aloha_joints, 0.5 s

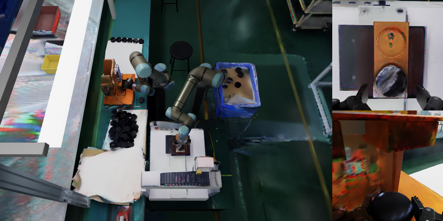R joints 28 -58 153 -241 -143 -151, 108 -580 130, -47 -81 -34, -87 50 0, 61. L joints 62 -50 59 -99 -91 -28, 731 -33 168, 0 0 -100, 0 100 0, 75. Camera 1319 -154 1963, -45 0 -89, 0 100 0
[1.074, -0.878, 1.028, -1.731, -1.581, -0.482, 0.86, 0.491, -1.014, 2.674, -4.209, -2.487, -2.628, 0.70]

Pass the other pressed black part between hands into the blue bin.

[1.074, -0.878, 1.028, -1.731, -1.581, -0.482, 0.85, 0.555, -1.227, 2.689, -3.957, -2.539, -2.564, 0.55]
